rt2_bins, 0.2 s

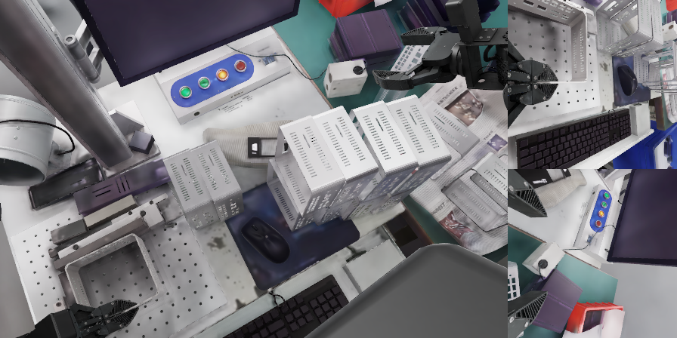R 477 -436 175, 74 30 -60, 39 -92 2, 108. L 289 240 65, 3 -69 -72, -100 3 -6, 3. Camera 157 50 811, 33 -19 -93, -49 -87 0

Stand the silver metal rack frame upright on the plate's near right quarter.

0 128 128 128 128 128 128 0 123 128 132 139 103 115 255
